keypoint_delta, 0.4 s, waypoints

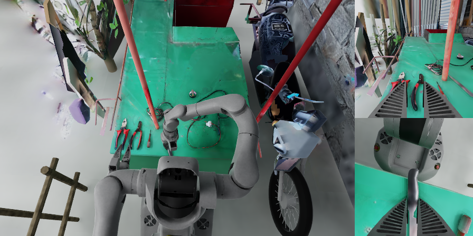R -45 1273 485, -6 100 -7, -97 -7 -23, 21. L -291 1149 437, 5 35 94, 100 0 -5, 35. Camera 1291, 0 88 48, 100 -1 0

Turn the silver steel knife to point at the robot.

R527450503476499490515501505 L500500500504500500495500500
